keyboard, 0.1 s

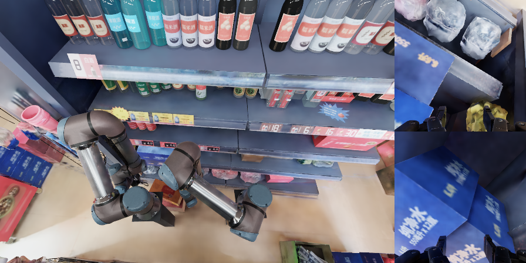R -210 1264 497, -49 14 86, 56 80 19, 54. L -511 1247 513, -6 60 79, -89 33 -32, 54. Camera 729, -2 83 55, 100 2 0

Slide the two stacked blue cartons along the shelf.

R> a10 f7 w3 i1 l1 x1 L> d7 f2 w4 k2 e4 j5
